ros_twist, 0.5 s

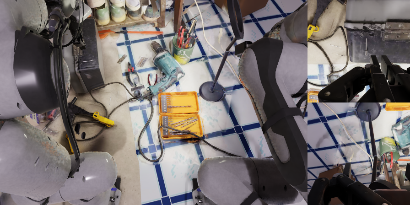R 352 -291 416, 51 0 -86, -1 100 0, 89. L 531 307 267, 2 1 -100, 97 22 2, 13. Camera -99 2 919, 49 1 -87, 1 -100 -1

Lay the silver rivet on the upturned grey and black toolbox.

right_twist: {linear: {x: 0.000, y: 0.000, z: 0.000}, angular: {x: 0.00, y: 0.00, z: 0.00}}
right_gripper: {position: 0.089}
left_twist: {linear: {x: 0.000, y: 0.000, z: -0.003}, angular: {x: 0.00, y: 0.00, z: 0.00}}
left_gripper: {position: 0.014}
